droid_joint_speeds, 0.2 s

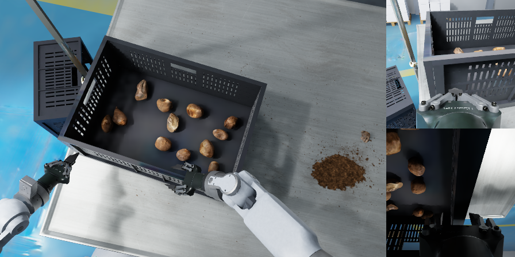R joints -132 -28 70 118 -116 8 29, 367 -88 180, 8 71 -70, -99 12 1, 56. L joints 118 -41 -46 -139 -50 29 -15, 380 236 152, 80 -24 -56, -29 -96 0, 0. Camera 200 -196 1350, 28 6 -96, 20 -98 0

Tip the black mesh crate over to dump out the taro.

[0.00, 0.00, 0.00, 0.00, 0.00, 0.00, 0.00, 0.84, -0.05, 0.01, 0.03, 0.01, -0.01, 0.01, -0.02, 1.00]
